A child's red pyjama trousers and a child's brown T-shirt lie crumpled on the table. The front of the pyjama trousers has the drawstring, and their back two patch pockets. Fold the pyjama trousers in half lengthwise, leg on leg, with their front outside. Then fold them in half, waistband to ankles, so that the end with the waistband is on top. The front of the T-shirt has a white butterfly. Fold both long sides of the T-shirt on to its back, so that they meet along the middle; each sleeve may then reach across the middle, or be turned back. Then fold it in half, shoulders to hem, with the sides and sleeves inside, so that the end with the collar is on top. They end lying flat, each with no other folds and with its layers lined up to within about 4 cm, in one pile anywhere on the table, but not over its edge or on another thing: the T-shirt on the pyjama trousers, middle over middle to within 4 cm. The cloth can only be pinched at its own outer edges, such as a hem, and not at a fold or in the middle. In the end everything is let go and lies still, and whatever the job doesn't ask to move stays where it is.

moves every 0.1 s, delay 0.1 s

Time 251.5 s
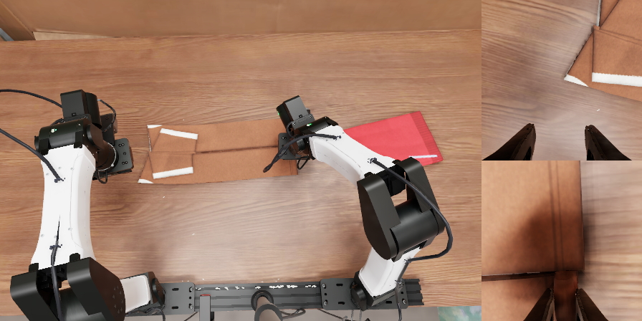C571 R534721334499597526600500502012 L427687312496599515597500525035

R508511492497500499488
R506508494
R504507494
R504506494
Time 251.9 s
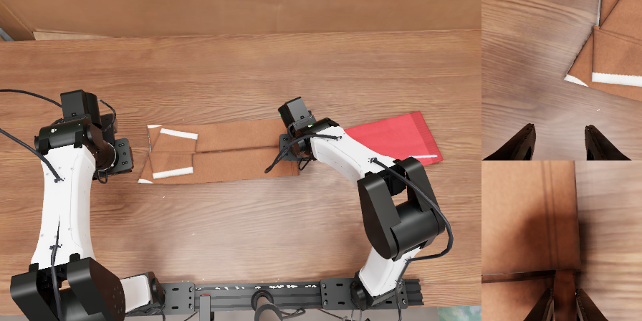C571 R534722334499597526600500502012 L427687312496599515597500524035

R504506494
R504506494
R504506494
R504506494
R504506494
R503493494
R502480493
R504459495
R505439502
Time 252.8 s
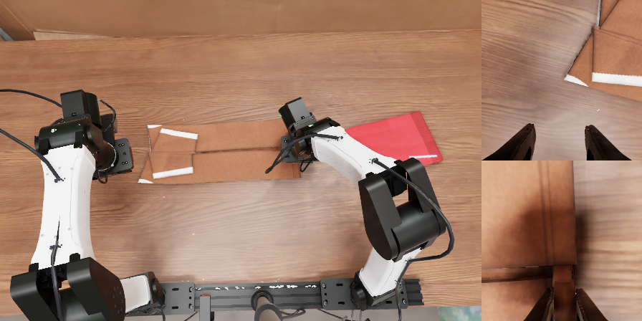C571 R537721328503598517600497502012 L427687312496599515597500524035

R504422512507501502490
R505413518511500501490
R509415515510499499490
R513419512509498496490
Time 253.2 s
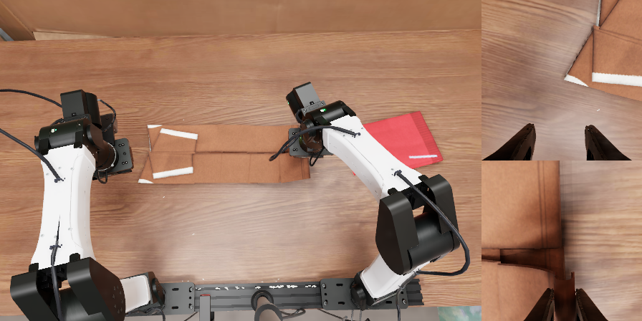C571 R539701329504599516600496502012 L427687312496599515597500524035

R519421510510498493490
R523420510512498490490
R527419509513497488490
R529419508515497488490
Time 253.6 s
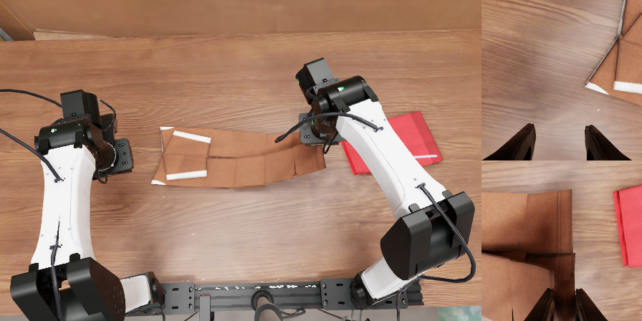C571 R545681329512598517599487504012 L427687312496599515597500524035

R533420506516496488490
R536421504517496489490
R527440504515497492490
R517459503512498495490
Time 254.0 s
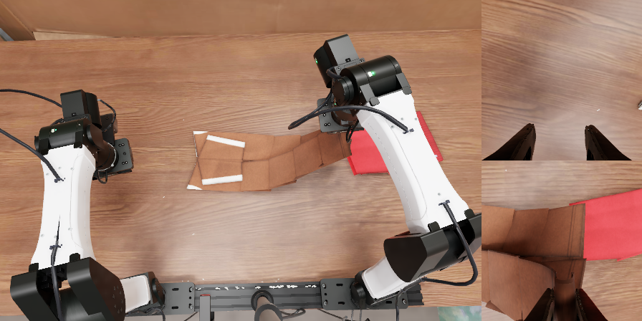C571 R554663330520594527597478506012 L427687312496599515597500524035

R509474500508499496490
R507479499506500498490
R506479499507500498490
R505479500507501499490
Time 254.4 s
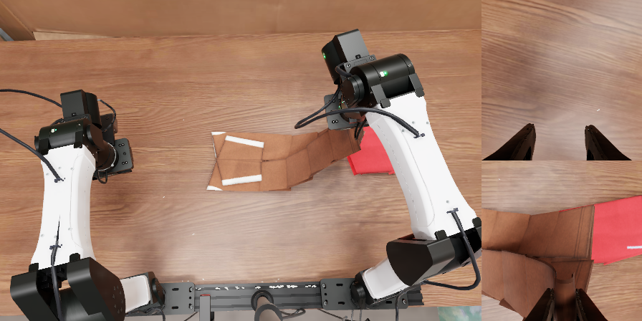C571 R555661330522593528597475507012 L427687312496599515597500524035

R504482499506501499490
R503486499505501500490
R502493499
hold
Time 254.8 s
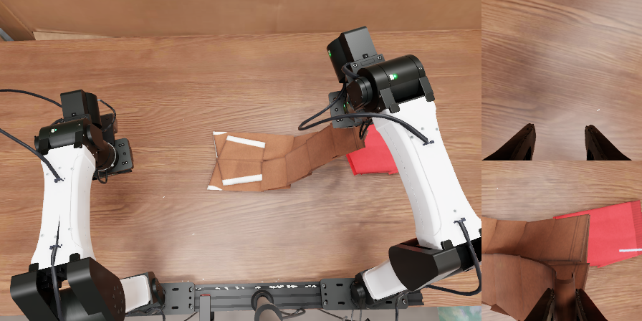C571 R556656330523592533596474505012 L427687312496599515597500524035

hold
hold
hold
hold
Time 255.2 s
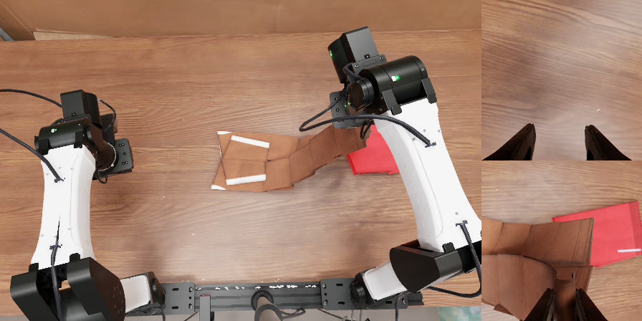C571 R556656330523591533596474505012 L427687312496599515597500524035

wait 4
R502493504502499498490
R505485507504498496490
R511474513507497494490
R515469516508497492490
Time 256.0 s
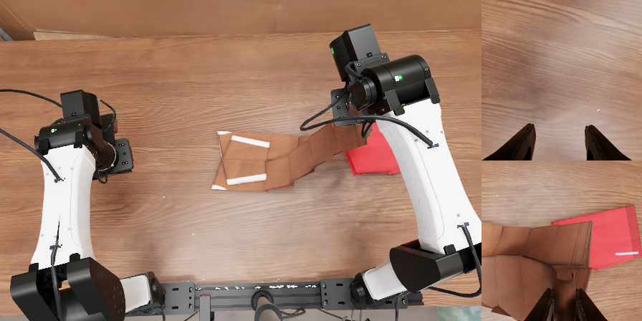C571 R557651332523589539596473504012 L427687312496599515597500524035

R520471517506497491490
R521476518504496491490
R522481518503496491490
R522482517502496492490
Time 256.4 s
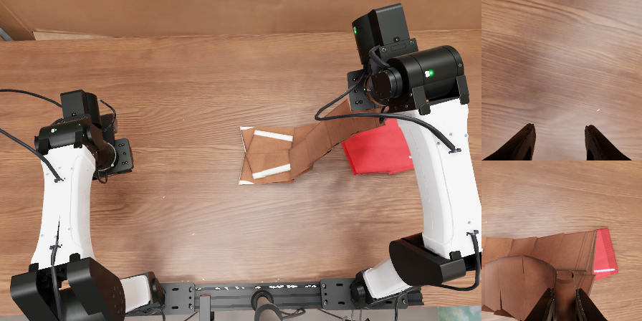C571 R564640337527583549595467502012 L427687312496599515597500524035

R514491512499496494490
R507500508497497496490
R501507505496497497490
R500508504496498498490
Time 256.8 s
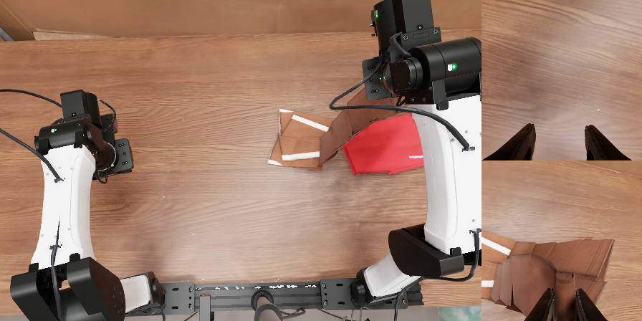C571 R567635339529581552593464503012 L427687312496599515597500524035

R500508504497498498490
R500508504497499498490
R500507503497499499490
R500506503
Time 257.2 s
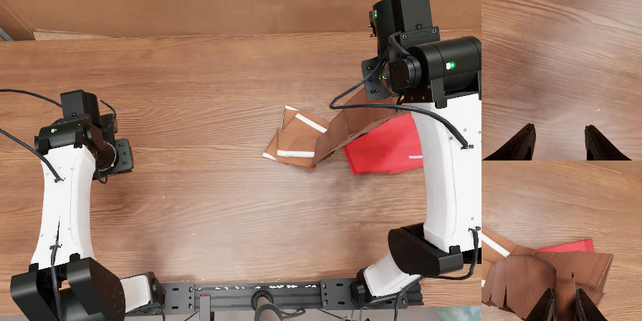C571 R567637340530581551593463505012 L427687312496599515597500524035

R500503501
hold
hold
hold
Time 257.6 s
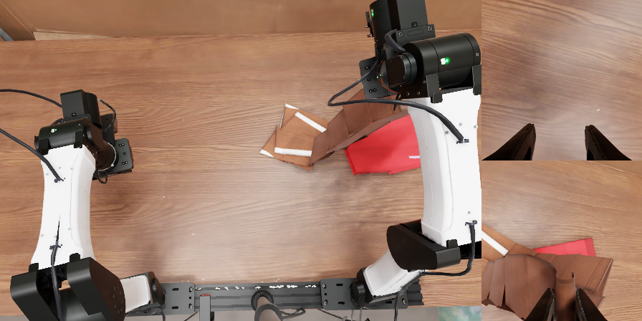C571 R567638340530582549593463506012 L427687312496599515597500524035

hold
hold
hold
hold
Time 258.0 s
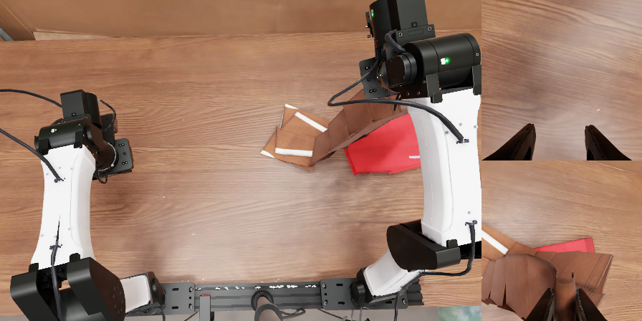C571 R567638340530582549593463506012 L427687312496599515597500524035

hold
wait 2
R500499500500497500490
R500500501500493500490
R500501502499488500490
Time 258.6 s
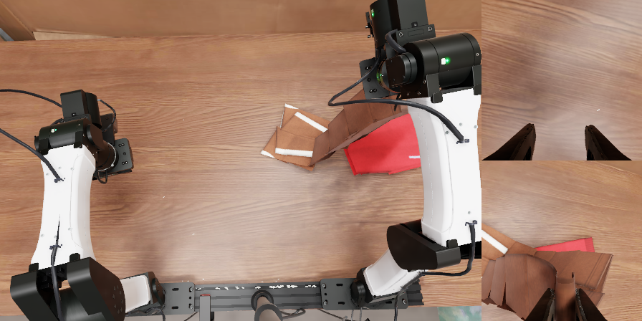C571 R568638340530582550592462507012 L427687312496599515597500524035

R499503501498484500490
R498504500498481500490
R496504499498479500490
R495504499497478500490
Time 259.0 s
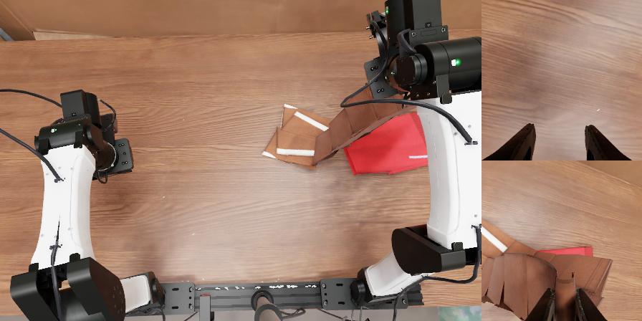C571 R569639342523582553590462521012 L427687312496599515597500524035

R494504499497478500490
R494505500497478500490
R494505500497478501490
R493503499499483501490
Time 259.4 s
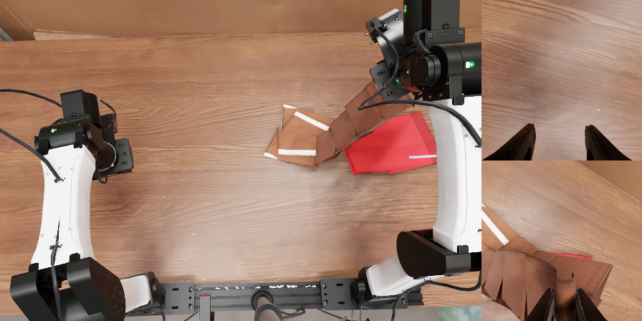C571 R570640343514584553584462538012 L427687312496599515597500524035

R492501499500488501490
R492501498500493501490
R494500498500496502490
R495500498501497502490
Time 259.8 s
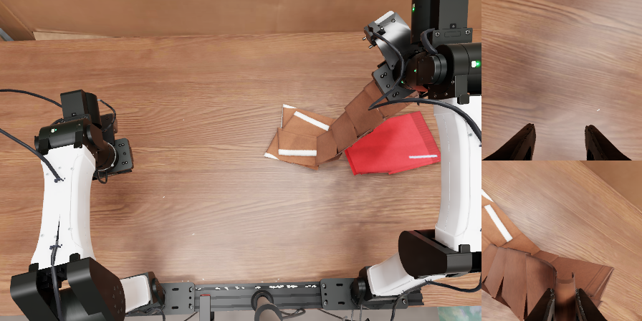C571 R569640343510584553581462545012 L427687312496599515597500524035

R496500498501498502490
R497500497
R498499498
hold
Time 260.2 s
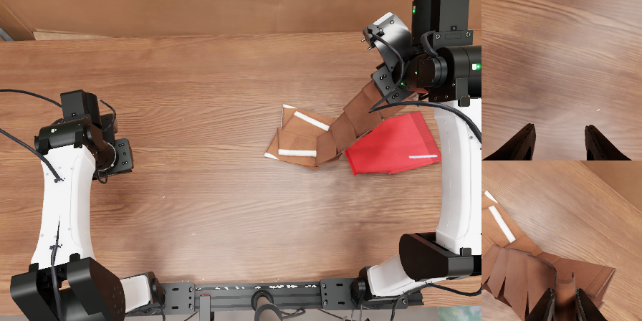C571 R568640342508584554580463546012 L427687312496599515597500524035

hold
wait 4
L512502507500503500500
L524503515499505499500
L542506524498509499500
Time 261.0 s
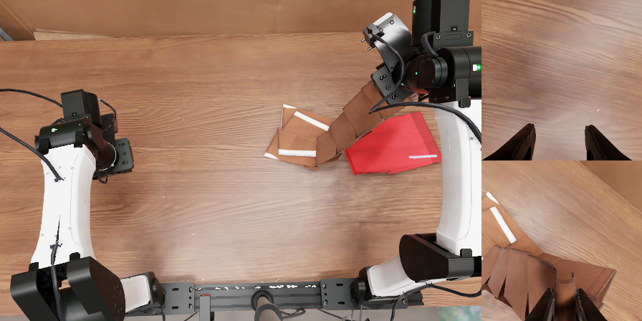C571 R568640343507584554580463547012 L429687313497599515598500522035

L554508529497511499500
L561510529497511499500
L561511528497509499500
L561512525497509500500
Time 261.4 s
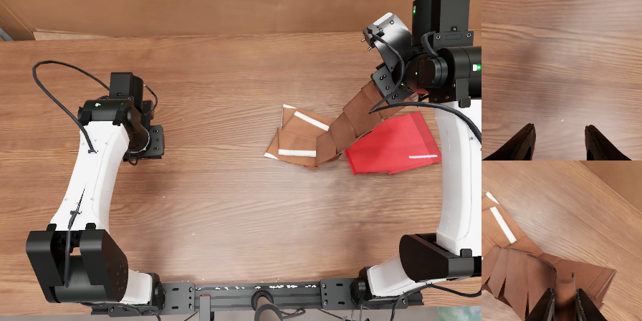C571 R568640343507584554580463547012 L448691324501599511600499506035

L561512524496508500500
L562514520496509500500
L563515519497509500500
L564517514497509501500
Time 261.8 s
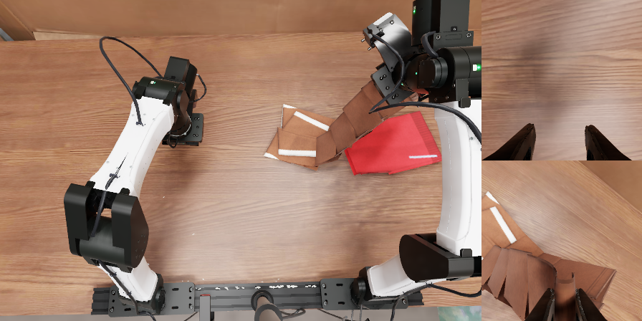C571 R568640343507584554580463547012 L469695332502600508600498493035

L565517512496509501500
L565519508496509501500
L566520507497509501500
L566521503497509501500
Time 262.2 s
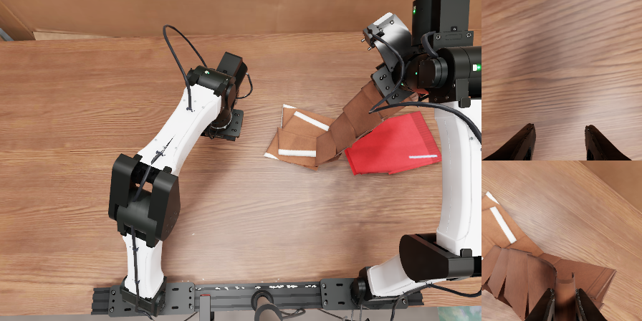C571 R568640343507584554580463547012 L490701337502600504598499480035

L567522502497509501500
L567523499497509502500
L566524497497509502500
L545518496498506501500
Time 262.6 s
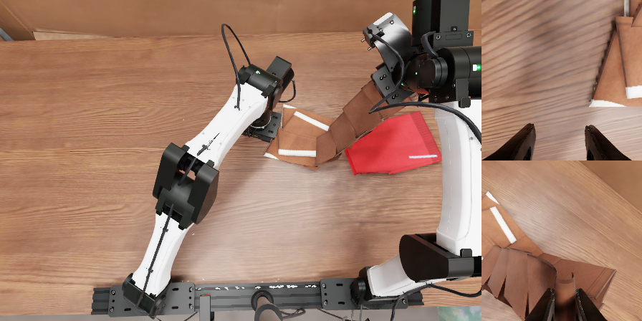C571 R568640343507584554580463547012 L512708338500600500595500468035

L523511496
L507503496
L502500499
L502500499
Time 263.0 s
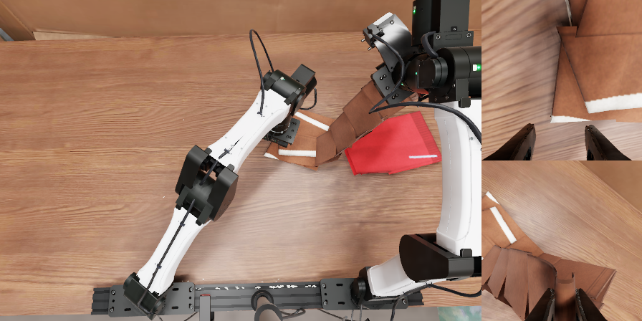C571 R568640343507584554580463547012 L518710337499600500594500465035

L502500499
L501501498
L501502498
L501502498
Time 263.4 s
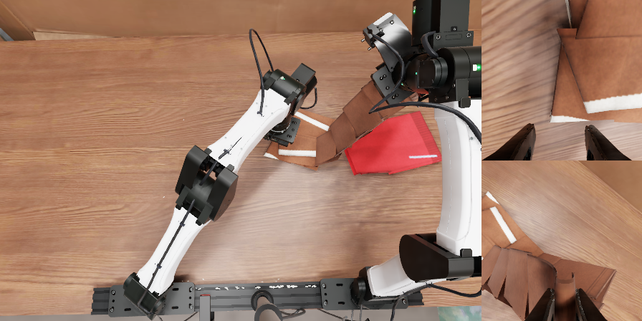C571 R568640343507584554580463547012 L518710337500600500594500466035

L501502498
L500502499
L500502499
hold
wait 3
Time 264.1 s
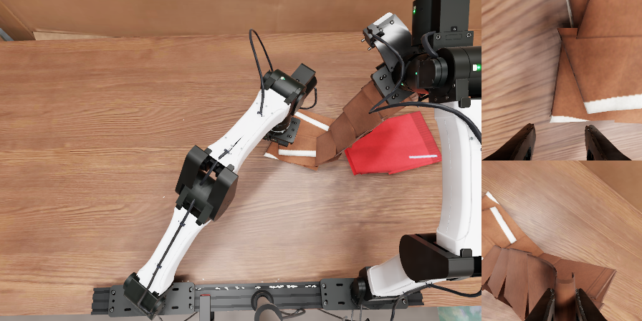C571 R568640343507584554580463547012 L518710337499600500594500466035

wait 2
L499506498500500500491
L498512497500500500491
L496519494
L497518494
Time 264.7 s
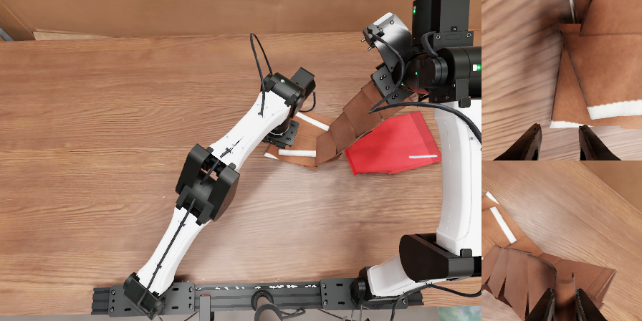C571 R568640343507584554580463547012 L517717336498600497594501466027

L498511496
L499503498
L500500499
L500501499
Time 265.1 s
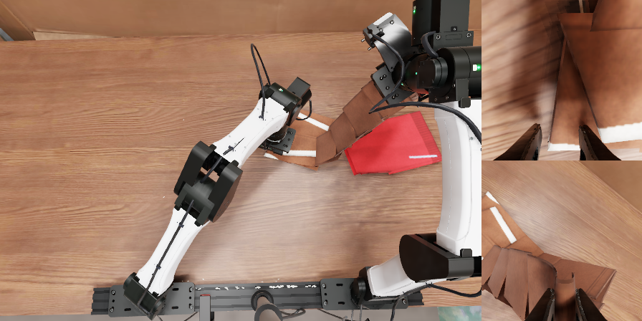C571 R568640343507584554580463547012 L517721335498600497594501466027

L500504499
L500507499
L500507499500500500473
L498506497499500501473
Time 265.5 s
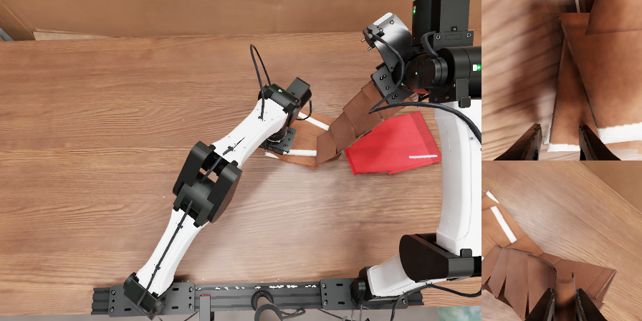C571 R568640343507584554580463546012 L517721336500600499594500466013

L498507497499500501487
L498507497499500501487
L498507497499500501487
L498507497
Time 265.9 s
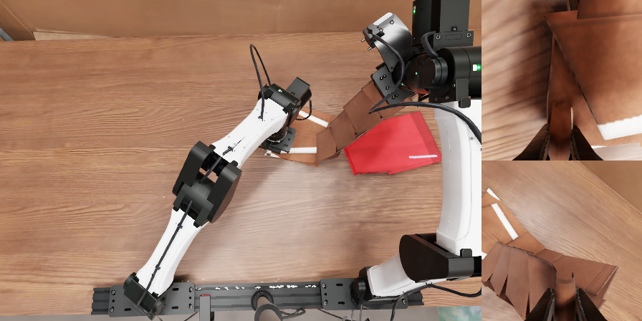C571 R568640343507584554580463546012 L517721335500600499594500466013

L498507497
L498506497
L498506497
L498506497
L498506497
L498506497
L498506497
R500501498500501500490 L499504490499496501490
R501502497500503500490 L499503484499492501490
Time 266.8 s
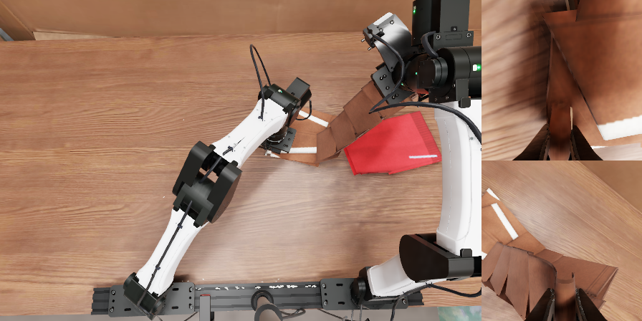C571 R568640342507584554580463547012 L518721335500600499594500467013

R502504494500506500490 L501500473499486501490
R502504493500509500490 L503498466499482501490
R503505491500510500490 L505497462499480501490
R502504492500511500490 L506496463499479501490
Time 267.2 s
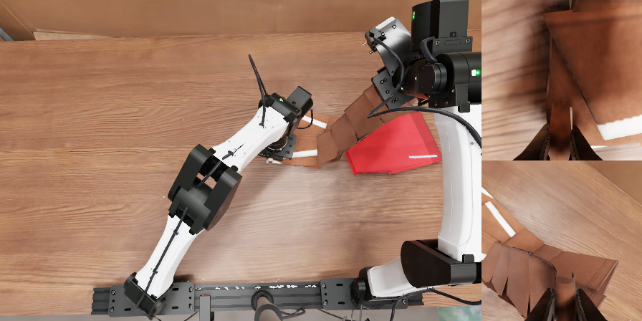C571 R569641340510584553583463541012 L518721328500600499598500482013

R502505492500511500490 L507496464499478501490
R502505492500511500490 L508497465499478501490
R502506491500511500490 L509498466499478501490
R502505491501511499490 L509498467499479500490
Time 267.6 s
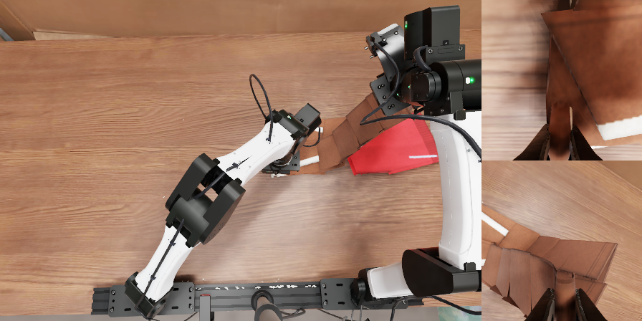C571 R570643337515585551587464533012 L521721318499600499600501503013

R501503495501509499490 L506498476499485500490
R501501498501506499490 L503498484499491500490
R501501500500504500490 L500498491500495500490
L499498493
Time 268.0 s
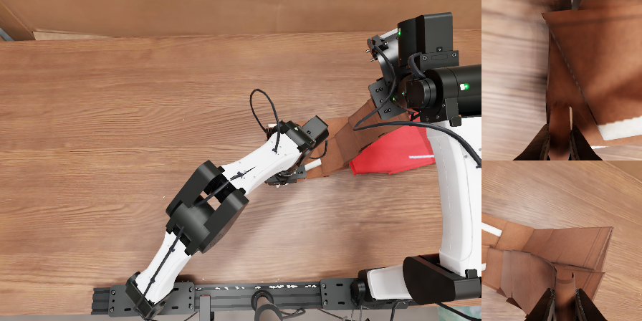C571 R571644336519584551589463527012 L522721314499600499599502515013

L499498493
L499498494
L499498494
L499498494
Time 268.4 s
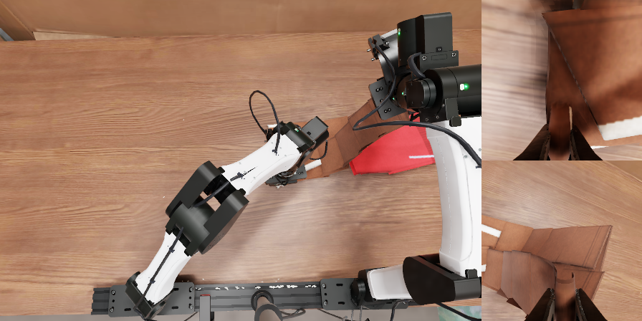C571 R571643336519584551589463526012 L523721313499600499599501516013

L499498494
L499498494
L499498494
L499497492
L499496490
R508505500499501500490 L499494486
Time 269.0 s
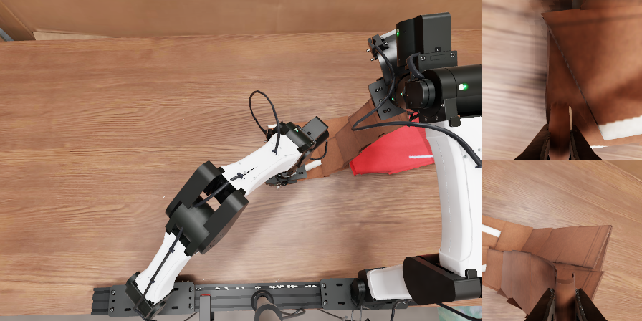C571 R570644335520584551589463526012 L523721313499600499599501517013

R516509499498503501490 L499492484
R524516499496504502490 L500490483
R531519499496505503490 L500489483
R533522499495504505490 L501489487
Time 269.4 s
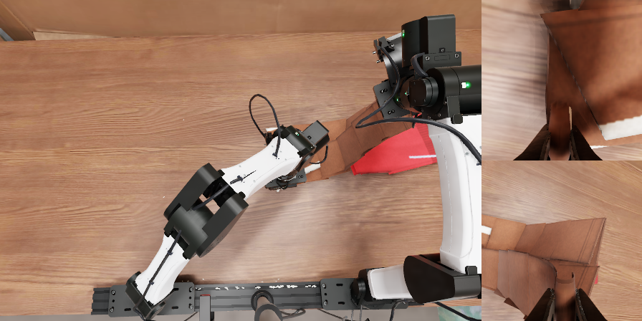C571 R577647335523585547591464521012 L522721310498600498599503517013

R533526498494503506490 L502489491
R532529500494502507490 L502489494
R530534501494501508490 L502489494
R529538502493500508490 L502489494
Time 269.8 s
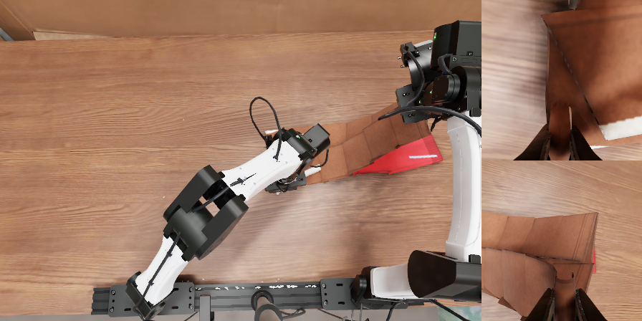C571 R589654334522589541594470516012 L522721309497600498598503517012

R528542502492499509490 L502489494
R526544503493499509490 L503489497
R526544502494499509490 L503490501
R524544502494499509490 L502491503
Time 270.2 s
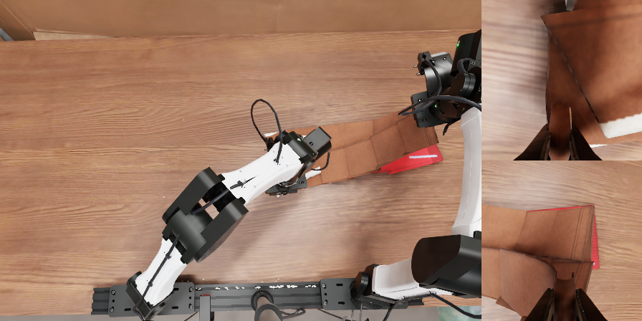C571 R599667335517593534596477514012 L522720307498600498599502516012

R524544501494499510490 L501495502
R523545501495499510490 L500498502
R523546501495499510490
R522546500496499510490
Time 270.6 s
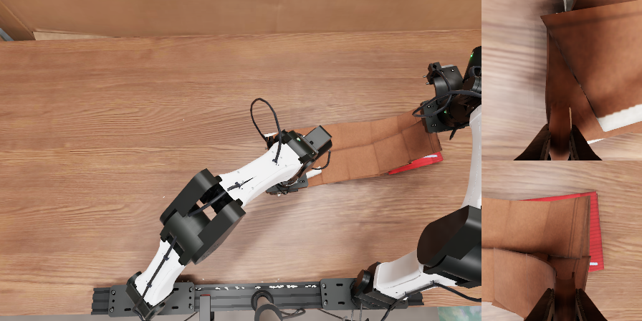C571 R608679335512595528598485512012 L523719307499600499599501516012

R521547501497499510490
R520546500498499510490
R518546499498499510490
R517544499498499509490
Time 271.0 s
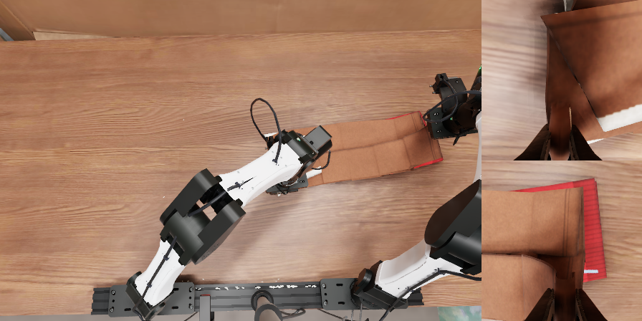C571 R616692336506597525599491510012 L523719307499600499599501516012

R516543499499499509490
R514541499500499508490
R512539498500499507490
R510536497500499506490
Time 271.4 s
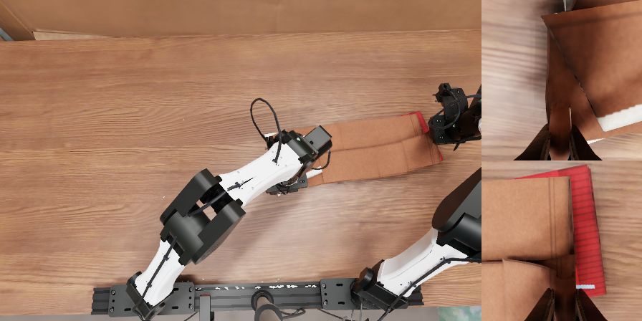C571 R622704337502597524600496508012 L523719307499600499599501516012

R508534497500499506490
R508532496500499505490
R507531496500499505490
R504523496500498504490
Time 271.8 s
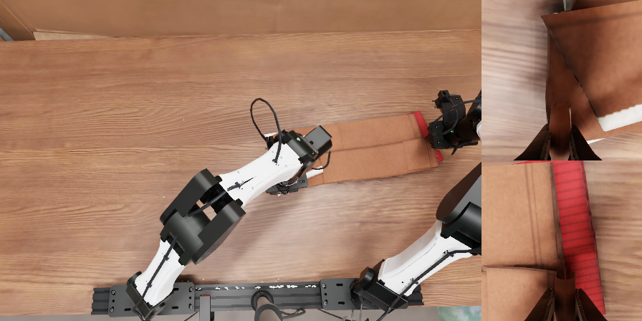C571 R625712337501597524600497508012 L523719307499600499599501516012

R501516495500498504490
R500511496500498504490
R500509496500499504490
R500509497500499504490
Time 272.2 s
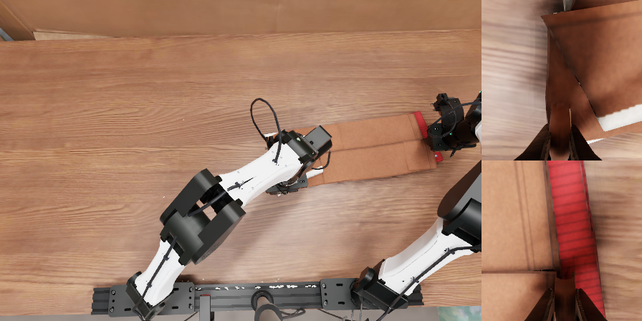C571 R625714337501597523600497508012 L523719307499600499599501516012

R500509497501499504490
R500508497501499503490
R500505498
R499503499
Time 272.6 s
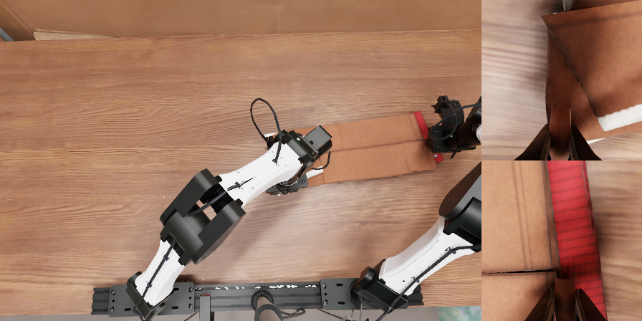C571 R625716336498597524600500509012 L523719307499600499599501516012

hold
hold
hold
hold
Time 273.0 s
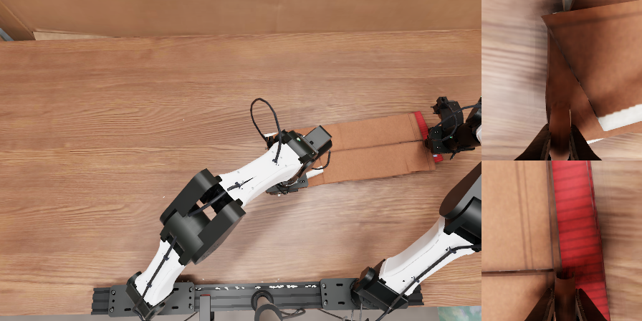C571 R625716336497597524600501509012 L523719307499600499599501516012

hold
hold
hold
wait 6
R498500500 L500502500
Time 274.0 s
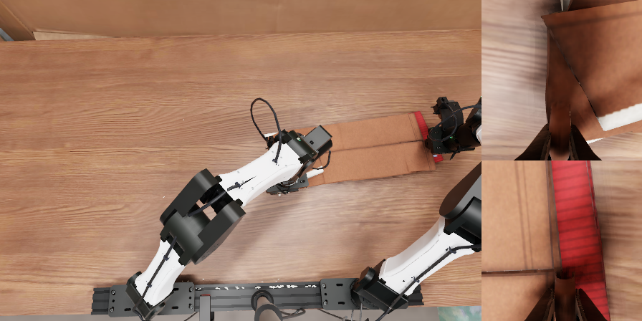C571 R625716336497597524600501509012 L523719307499600499599501516012

R496500499 L500505500
R493501499 L500505499500500500519
R490499500 L499505498499500500519
R492497501500500500523 L497494499499500500514
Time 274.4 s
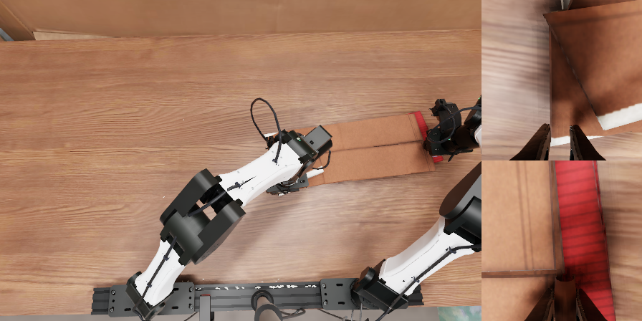C571 R625718336497597524600501509012 L523719307499600499599501516029

R493495500500501500523 L495482499
R492484498500500500517 L488468502
R490474497 L483458507
R481462495 L471461513503500497500
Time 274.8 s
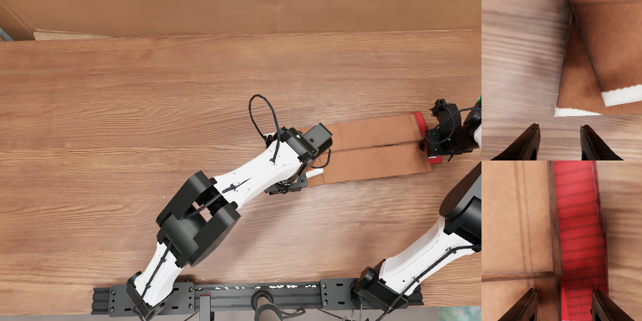C571 R624718334496597522600502509033 L520710306498600497599502516029

R476451496502500498500 L461468517503500497500
R464452497503500496500 L446480515502501499500
R454461493501500496500 L434491511500502502500
R443476487498500497500 L430498508500503503500
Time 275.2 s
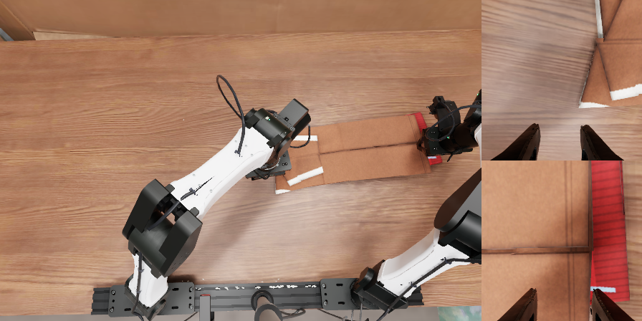C571 R611706331496598521599502511034 L503697314504600504598495520029

R438484483497501498500 L430498507501504502500
R437487482497502497500 L431497505501505502500
R438487482498503497500 L432496505502505502500
R438487481498504497500 L432498502502505503500
